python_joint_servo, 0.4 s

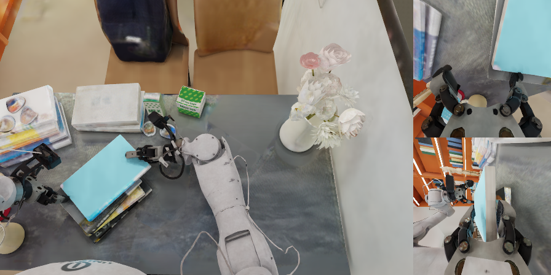R joints -59 -86 68 -57 -5 -19 71, 411 74 90, 0 98 -21, 21 -21 -95, 48. L joints 97 -37 -81 -122 48 -7 -70, 318 303 84, 30 -12 -95, -59 -80 -8, 113. Camera 161 -176 871, 37 2 -93, 1 -100 -2
right.servo_j([-1.026, -1.495, 1.182, -1.002, -0.093, -0.331, 1.234])
right.gripper.move(0.048)
left.servo_j([1.685, -0.652, -1.417, -2.130, 0.834, -0.128, -1.219])
left.gripper.move(0.113)

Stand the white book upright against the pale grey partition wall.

right.servo_j([-1.062, -1.438, 1.132, -1.230, -0.031, -0.159, 1.215])
right.gripper.move(0.021)
